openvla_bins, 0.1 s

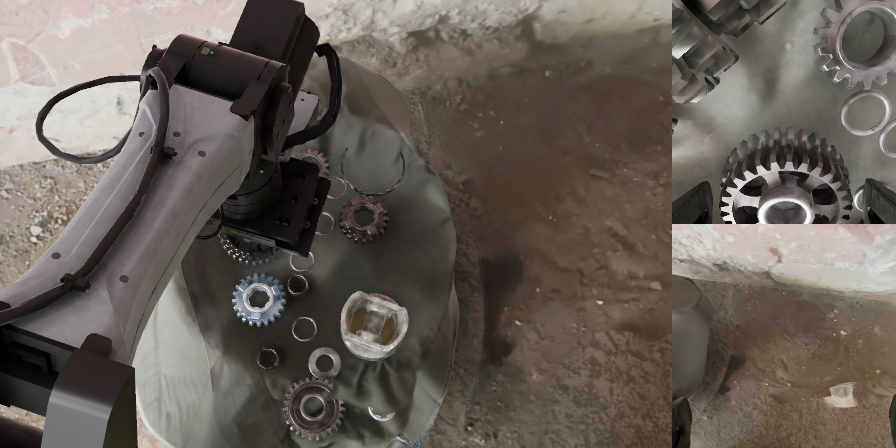R 329 -158 533, -16 -18 97, 94 -32 10, 98. L -70 -2 778, -1 31 95, 96 28 -9, 73. Camera 764, 0 -30 -95

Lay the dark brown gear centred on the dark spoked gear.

128 128 128 128 128 128 255 129 124 112 135 131 126 190
